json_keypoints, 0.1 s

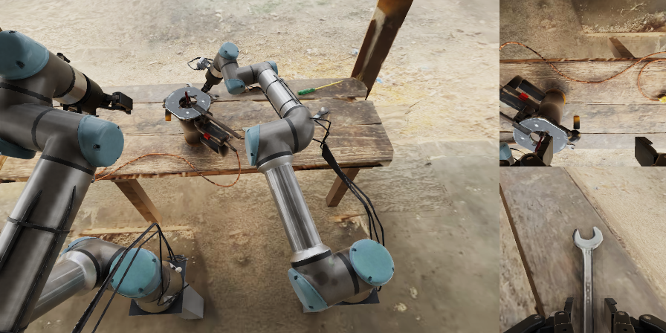R 878 194 19, 24 44 -87, 89 -45 2, 38. L 368 363 412, 47 -2 -88, 1 100 -2, 88. Camera -170 20 947, 54 -2 -84, -4 -100 0
{"right": {"points": [849.4, 141.0, 123.4, 852.3, 206.8, 18.9, 903.8, 180.5, 19.8]}, "left": {"points": [311.7, 366.0, 518.1, 369.1, 417.3, 411.5, 367.7, 309.7, 413.3]}}

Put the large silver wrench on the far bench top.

{"right": {"points": [850.3, 142.2, 120.6, 870.0, 199.3, 16.4, 887.8, 190.2, 16.7]}}
